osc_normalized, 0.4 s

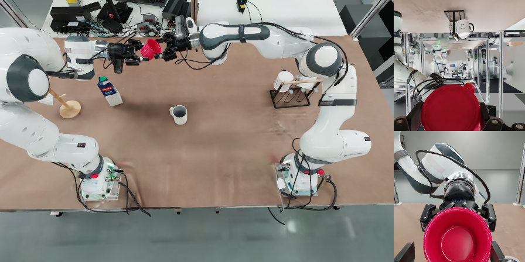R 463 200 404, -3 96 -26, 100 4 2, 85. L 466 235 381, 2 -100 -8, 100 2 0, 65. Camera -280 28 1127, 41 -2 -91, -2 -100 1

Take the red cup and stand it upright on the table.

[0.004, 0.003, -0.001, -0.002, 0.001, 0.006, -0.06, -0.001, 0.000, -0.002, 0.000, 0.000, 0.000, 0.39]
